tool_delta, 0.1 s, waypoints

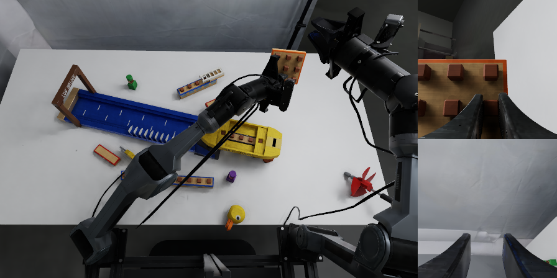R 240 400 420, -52 15 84, 18 98 -6, 28. L 233 620 450, 71 40 58, -5 85 -53, 13. Camera 851, 2 92 38, 100 -2 0

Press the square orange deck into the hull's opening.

R515541516496499507501 L498503503501500500487
